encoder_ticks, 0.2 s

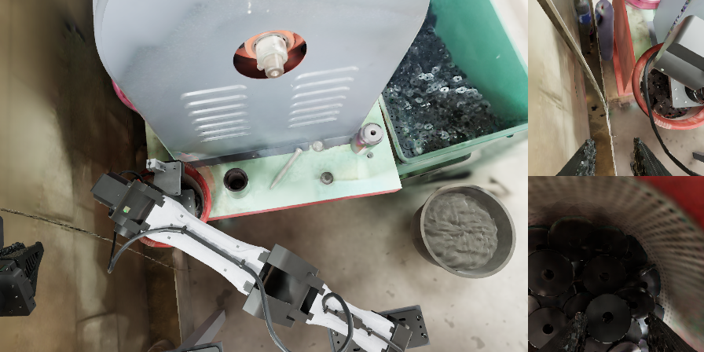R joints 52 146 137 -76 14 55, 340 158 51, 23 -10 -97, -7 -99 9, 39. L joints 39 73 89 -77 28 39, 258 329 306, 62 -10 -77, -15 -99 1, 26. Camera 185 -2 801, 25 -4 -97, -17 -99 0
2642,3714,3605,1179,2208,2673,39,2491,2879,3059,1172,2370,2496,26

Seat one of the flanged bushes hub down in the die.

2644,3716,3612,1181,2207,2677,39,2491,2879,3059,1172,2370,2496,25
